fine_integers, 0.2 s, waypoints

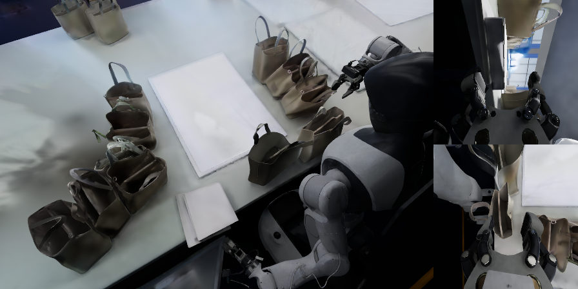R 319 -232 418, -1 70 -71, 99 -8 -10, 62. L 92 561 69, 97 24 -4, 4 1 100, 92. Camera -15 679 1257, 42 -27 -86, -54 -84 0
31942,-23194,41812,-18516,-16370,-6549,6189,9234,56086,6904,11096,14129,13612,9211

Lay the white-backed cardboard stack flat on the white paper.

31943,-23206,41815,-18497,-16381,-6523,6216,11809,57405,4162,10491,13320,13998,9189
